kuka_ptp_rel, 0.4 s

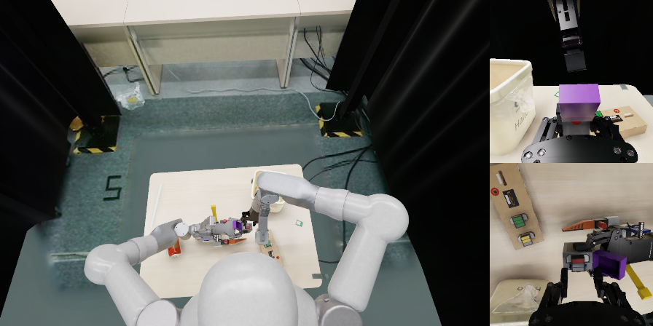R joints 113 27 -121 -99 18 -31 55, 342 -27 216, -18 26 -95, 3 97 26, 33. L joints -68 43 123 -83 -73 -47 -38, 340 -1 148, 0 -100 0, -100 0 0, 30. Camera 48 -8 1299, 46 -1 -89, -6 -100 -2

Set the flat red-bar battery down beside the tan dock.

R: PTP_REL {A1 -1.07, A2 -0.21, A3 -0.24, A4 -0.11, A5 -2.19, A6 -0.34, A7 -1.24}
R: GRIP(33.1)
L: GRIP(0.0)
